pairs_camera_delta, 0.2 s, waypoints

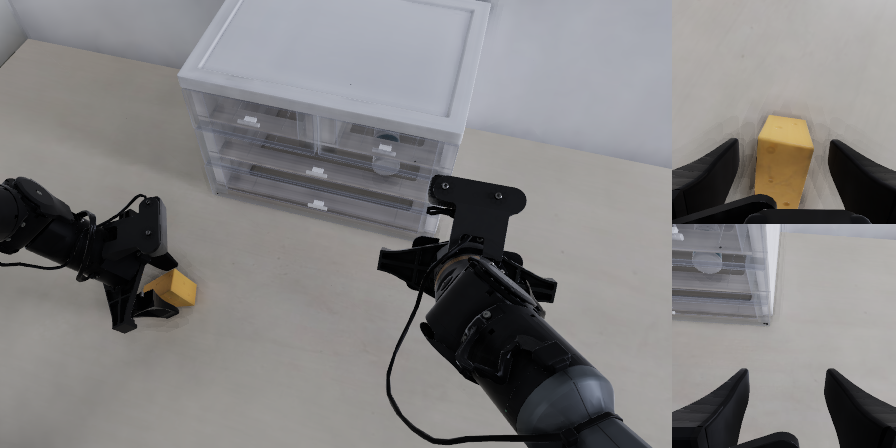R 133 40 596, 16 -10 98, 97 18 -14, 54. L -225 84 741, 46 43 77, 17 81 -55, 64. Camera 692, 0 -56 -83

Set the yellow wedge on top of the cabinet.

R: position x=+0 y=+1 z=+0 rotation rx=-0.2 ry=-0.1 rz=+0.0 grip=+1 | L: position x=-1 y=+3 z=+5 rotation rx=-0.1 ry=-1.2 rz=-0.3 grip=-9
